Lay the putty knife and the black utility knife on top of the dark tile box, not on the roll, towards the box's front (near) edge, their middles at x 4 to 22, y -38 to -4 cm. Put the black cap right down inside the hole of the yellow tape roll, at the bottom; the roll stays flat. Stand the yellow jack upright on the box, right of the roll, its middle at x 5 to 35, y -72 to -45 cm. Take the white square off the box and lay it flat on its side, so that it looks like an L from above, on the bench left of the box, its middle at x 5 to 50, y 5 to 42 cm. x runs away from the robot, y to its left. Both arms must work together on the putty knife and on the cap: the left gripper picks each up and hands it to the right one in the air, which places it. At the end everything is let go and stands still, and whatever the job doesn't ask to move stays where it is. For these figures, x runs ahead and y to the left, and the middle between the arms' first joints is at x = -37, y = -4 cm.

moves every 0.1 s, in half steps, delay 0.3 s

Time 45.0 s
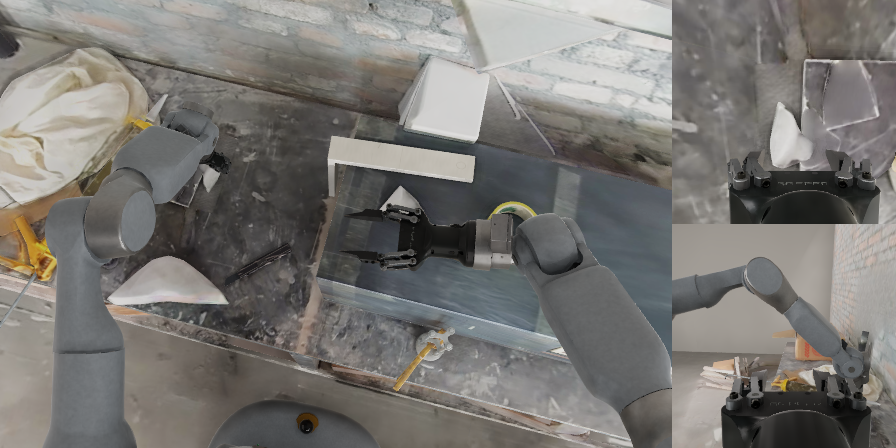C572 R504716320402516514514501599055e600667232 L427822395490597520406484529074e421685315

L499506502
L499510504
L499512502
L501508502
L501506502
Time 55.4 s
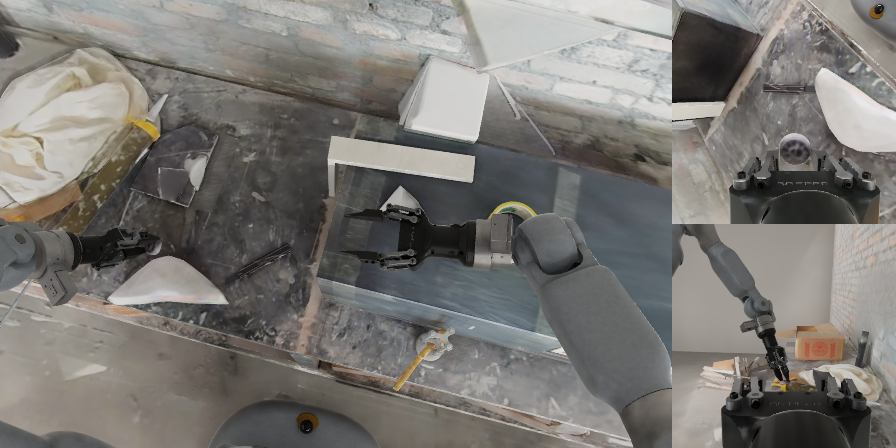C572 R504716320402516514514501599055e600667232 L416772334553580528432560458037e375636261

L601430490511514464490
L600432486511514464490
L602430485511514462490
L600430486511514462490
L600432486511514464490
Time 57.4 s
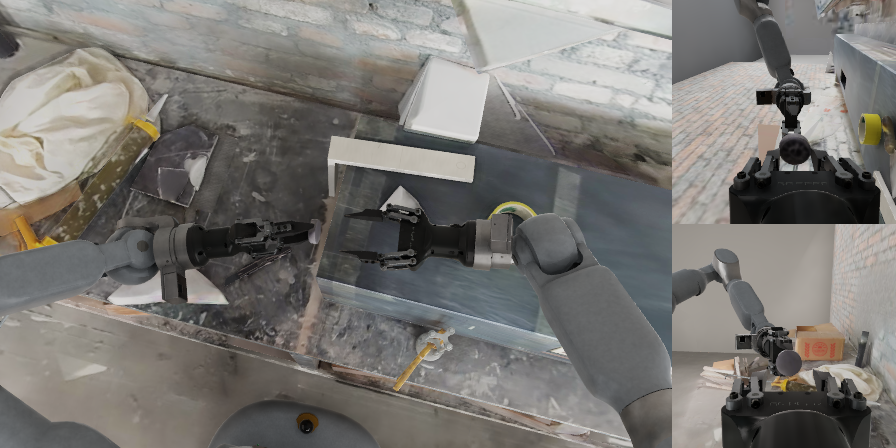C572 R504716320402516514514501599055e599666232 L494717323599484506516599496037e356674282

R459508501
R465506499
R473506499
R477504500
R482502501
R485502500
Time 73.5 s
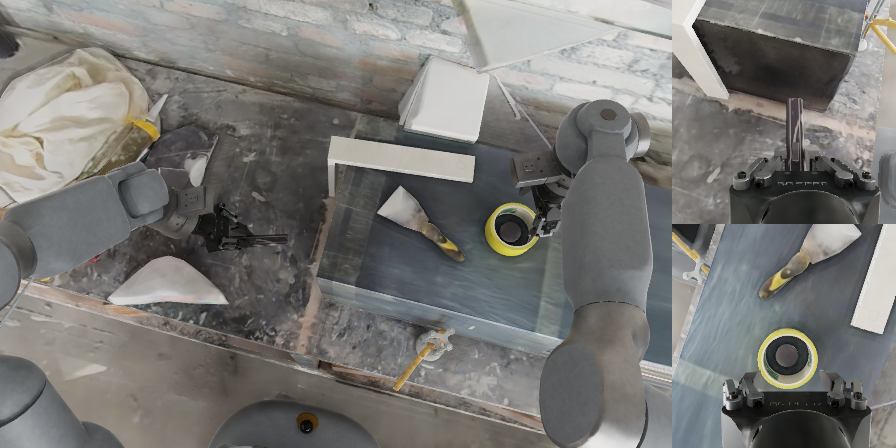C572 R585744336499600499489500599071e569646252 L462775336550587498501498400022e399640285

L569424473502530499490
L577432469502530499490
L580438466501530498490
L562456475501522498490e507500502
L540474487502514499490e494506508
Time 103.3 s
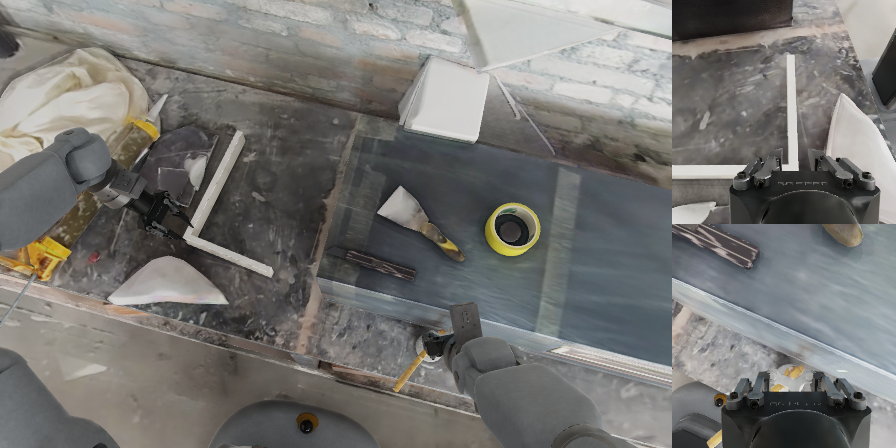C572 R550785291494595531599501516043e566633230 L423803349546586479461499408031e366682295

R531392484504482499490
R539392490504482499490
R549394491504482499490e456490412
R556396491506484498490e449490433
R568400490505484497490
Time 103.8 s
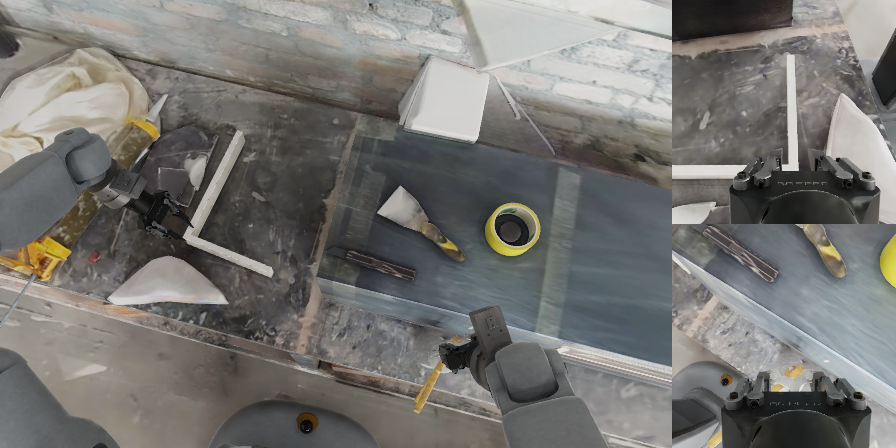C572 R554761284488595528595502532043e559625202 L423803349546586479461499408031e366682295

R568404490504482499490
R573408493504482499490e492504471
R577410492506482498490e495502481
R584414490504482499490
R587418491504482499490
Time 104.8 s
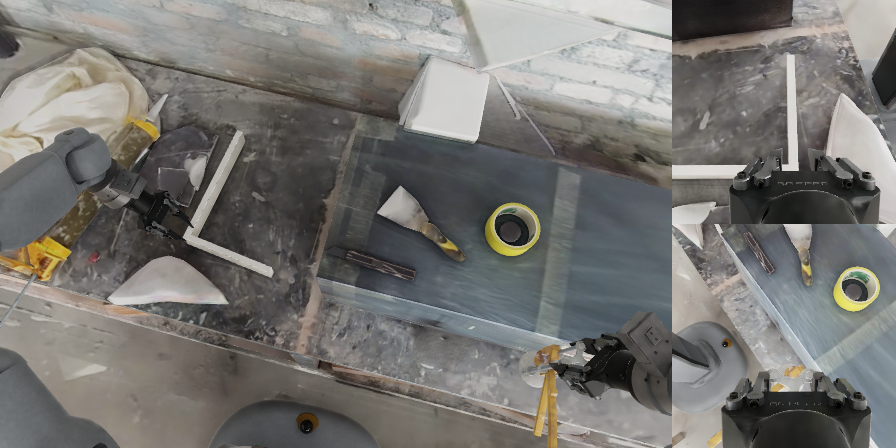C572 R586719274478595522576502565043e556626184 L423803349546586479461499408031e366682295

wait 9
R507500511500504500490e503498512
R527500540501514502490e511496541
R554502577501526502490e521494577
R580508605500536500490e529498608
R594520620499540498490e534508628
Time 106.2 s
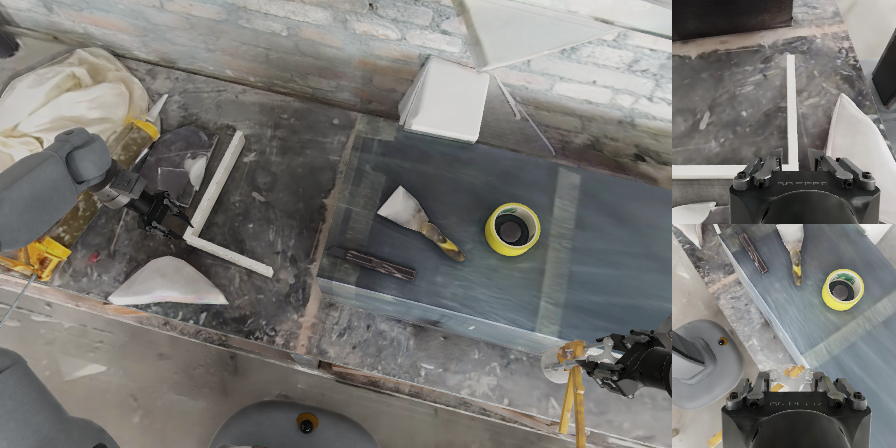C572 R592714276478595524577501564043e560627187 L423803349546586479461499408031e366682295

R601532624499542498490e536520635
R596540619497540497490e535532633
R585544602497534497490e531538618
R565540580498526499490e523536593
R541528547498516499490e513526559
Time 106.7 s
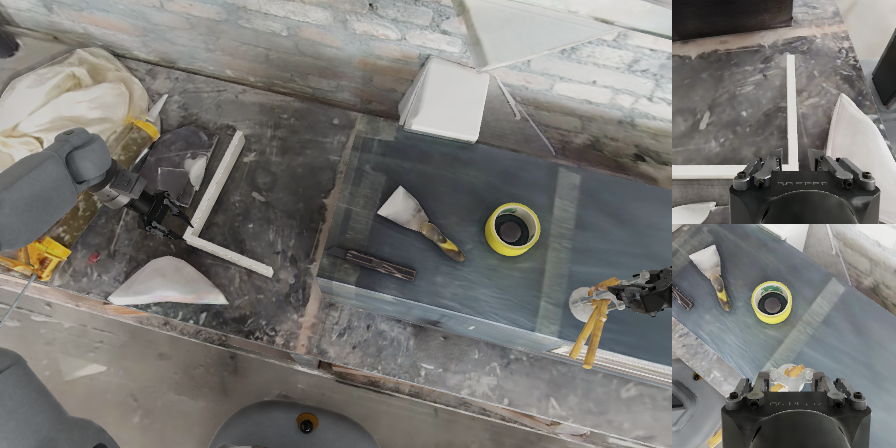C572 R612719304487594531594502535043e566629213 L423803349546586479461499408031e366682295

R518510520499506498490e504512524
R503498505
R500496500
R502496499
R500496500
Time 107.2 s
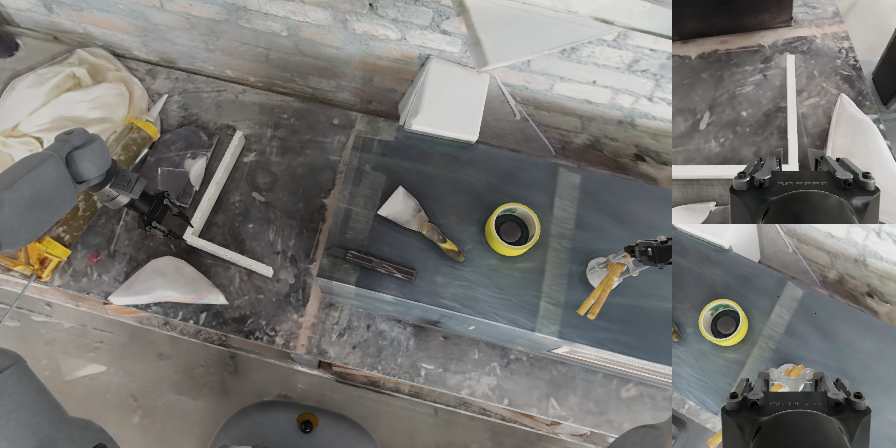C572 R623726318492595531598501520043e571635230 L423803349546586479461499408031e366682295

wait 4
R500514500
R501534498
R497536497e491502521
R495528497e484500527
R501514496498498499528
R503508495498500499528
R501504498498500501525
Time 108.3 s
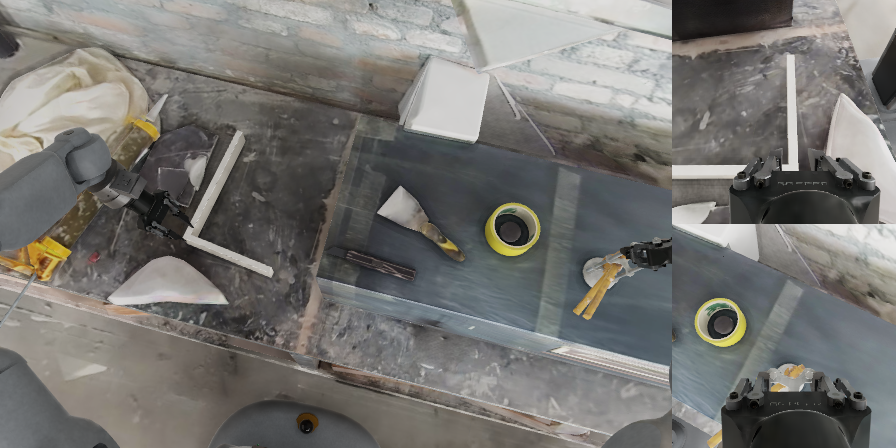C572 R623730318493594532598501520043e571635231 L423803349546586479461499408031e366682295

R501506496498500501509
R501510496
R500512494
R498512494
R498512494
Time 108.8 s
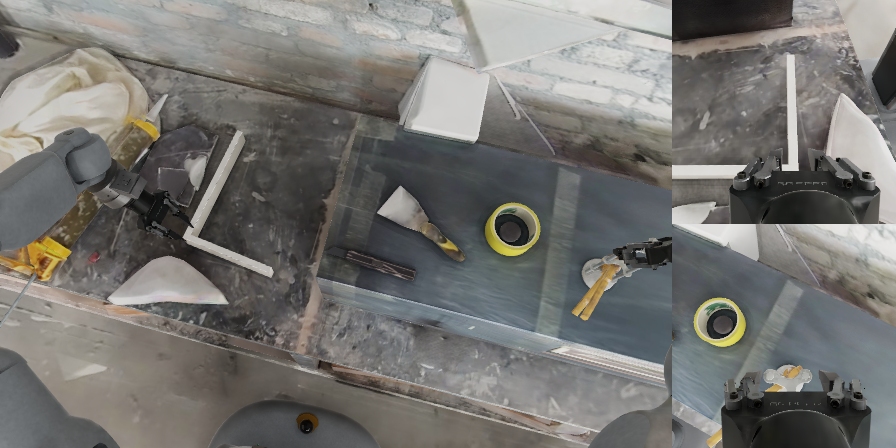C572 R623730319493594532598500520069e569635233 L423803349546586479461499408031e366682295

R501468479
R505424465
R514388465
R514386467
R511434480e480488495
R509478494e489496505
R501508496
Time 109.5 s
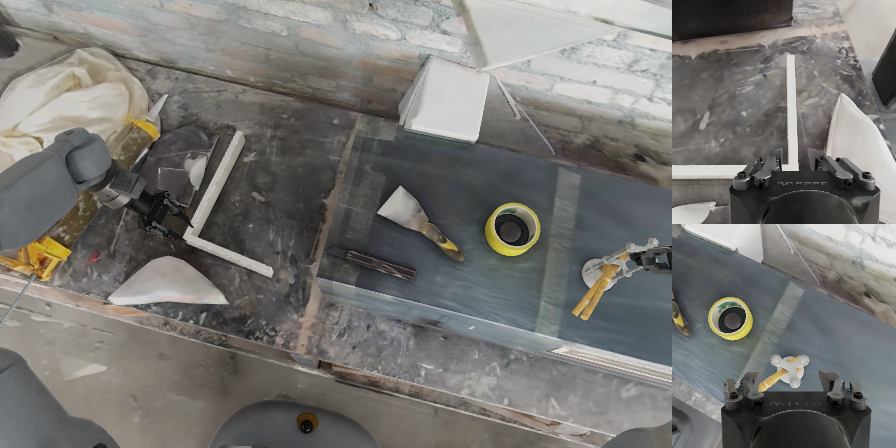C572 R623715312492595531598502521069e566632229 L423803349546586479461499408031e366682295

R499508496
R499506496
R501506498
R499506498
R499506498
R499504498
R499504498
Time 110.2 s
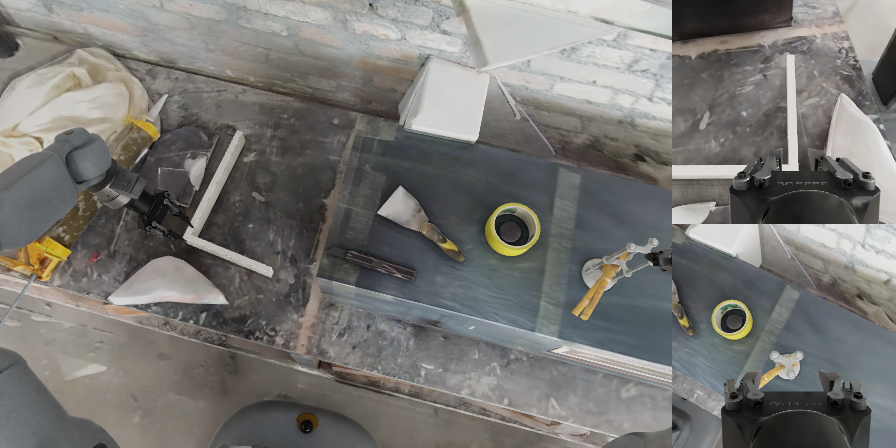C572 R624709311493595532598501520069e564631229 L423803349546586479461499408031e366682295

hold
hold
hold
hold
hold
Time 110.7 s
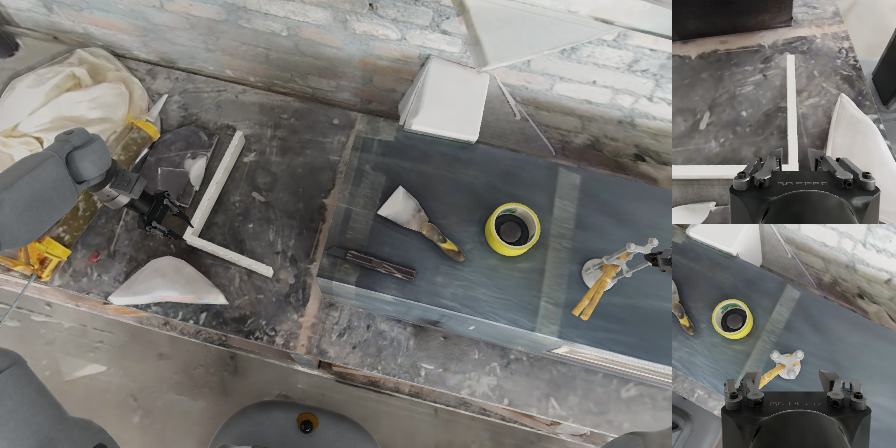C572 R624710311493595531598501520069e564631229 L423803349546586479461499408031e366682295

hold
hold
hold
hold
hold
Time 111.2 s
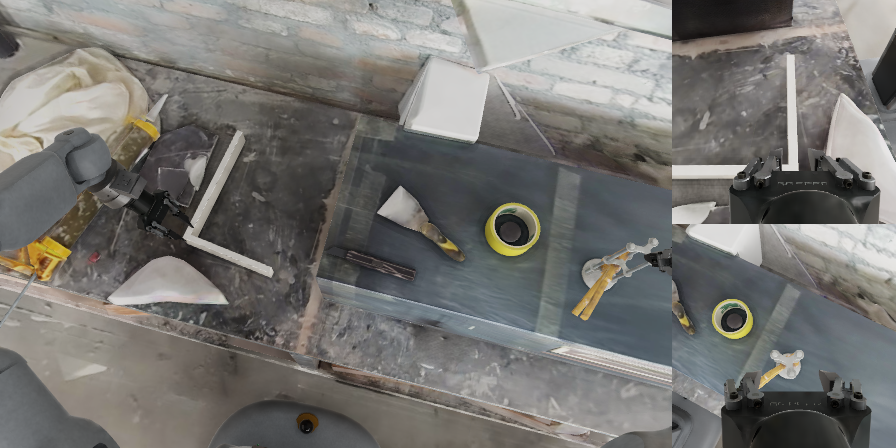C572 R624710311493595531598501520069e564631229 L423803349546586479461499408031e366682295

hold
hold
hold
hold
hold
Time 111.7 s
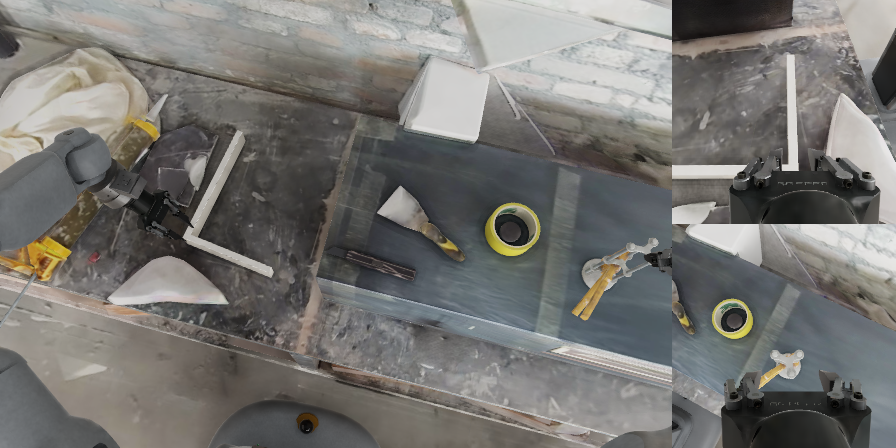C572 R624710311493595531598501520069e564631229 L423803349546586479461499408031e366682295

done
